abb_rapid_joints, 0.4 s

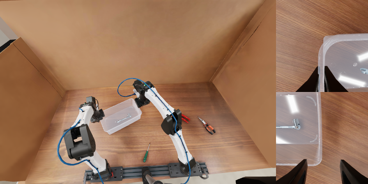R joints 31 135 140 -86 -3 7, 410 2 160, 10 13 -99, 41 -91 -8, 46. L joints 13 103 75 -53 1 -11, 354 328 89, 16 0 -99, 42 -91 7, 7. Camera -48 27 900, 63 -1 -78, -5 -100 -3
T_ROB_R: MoveAbsJ [30.9,134.6,139.8,-86.3,-3.2,6.8], vmax, fine, tool0;
T_ROB_R: g_MoveTo 45.7;
T_ROB_L: MoveAbsJ [13.0,102.8,75.0,-52.7,1.0,-11.5], vmax, fine, tool0;
T_ROB_L: g_MoveTo 7.3;

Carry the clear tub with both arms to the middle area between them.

T_ROB_R: MoveAbsJ [32.0,136.9,138.3,-83.9,-3.0,6.9], vmax, fine, tool0;
T_ROB_R: g_MoveTo 45.5;
T_ROB_L: MoveAbsJ [13.5,102.7,75.4,-53.0,1.7,-11.0], vmax, fine, tool0;
T_ROB_L: g_MoveTo 0.0;
